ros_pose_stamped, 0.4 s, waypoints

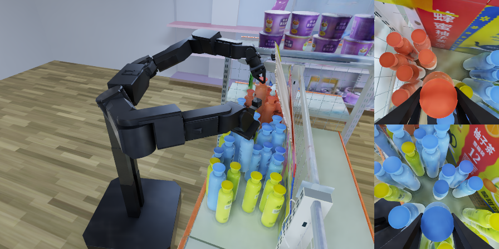R 648 -273 275, 41 45 -79, 75 -66 1, 38. L 756 147 321, 53 -3 -85, -5 -100 1, 43. Base. Camera 502 -959 770, -10 82 -56, 99 12 0
right_pose: {position: {x: 0.6484, y: -0.2734, z: 0.2745}, orientation: {x: -0.862, y: -0.391, z: -0.295, w: 0.128}}
right_gripper: {position: 0.0385}
left_pose: {position: {x: 0.7561, y: 0.1465, z: 0.3209}, orientation: {x: 0.961, y: -0.022, z: 0.276, w: 0.011}}
left_gripper: {position: 0.0425}
base: {forward: 0.0000, left: 0.0000, turn_left: 0.000}

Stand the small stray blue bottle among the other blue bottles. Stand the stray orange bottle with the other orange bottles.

right_pose: {position: {x: 0.6508, y: -0.2706, z: 0.2295}, orientation: {x: -0.853, y: -0.406, z: -0.300, w: 0.134}}
right_gripper: {position: 0.0000}
left_pose: {position: {x: 0.7540, y: 0.1579, z: 0.2628}, orientation: {x: 0.959, y: -0.037, z: 0.279, w: 0.002}}
left_gripper: {position: 0.0000}
